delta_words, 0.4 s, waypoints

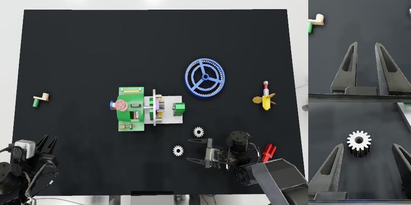R 135 799 -74, -94 33 13, 14 2 99, 62. L -337 663 -28, 12 61 78, 99 0 -15, 21. Camera 853, 0 99 14, 100 0 0

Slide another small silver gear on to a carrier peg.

R left 7 down 14 near 12 tipaway 1 ccw 1 open 1 L right 0 tipaway 0
